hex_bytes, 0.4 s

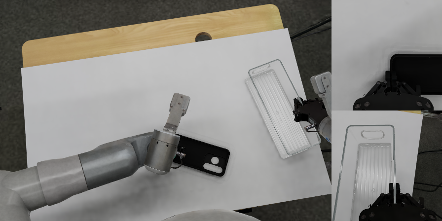R 359 1064 329, -26 71 66, 93 -1 37, 3. L 10 1110 215, 7 97 23, 95 0 -30, 2. Camera 1124, 0 96 28, 100 0 0

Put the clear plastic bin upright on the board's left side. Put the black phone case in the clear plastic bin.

9038127607FB7F8804FFF8418056ED8027F77F7FFF
